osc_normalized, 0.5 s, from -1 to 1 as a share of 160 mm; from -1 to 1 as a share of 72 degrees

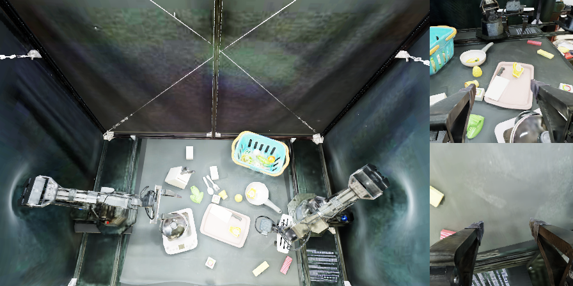R -104 -292 88, 0 12 -99, 96 -27 -4, 55. L 0 145 211, -4 -98 -19, -100 5 -3, 68. Camera -198 13 1262, 43 -2 -90, 1 -100 2

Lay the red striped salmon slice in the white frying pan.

[-0.427, -0.176, -0.006, -0.052, -0.028, 0.520, -0.46, 0.000, 0.000, 0.000, 0.000, 0.000, 0.000, -1.00]
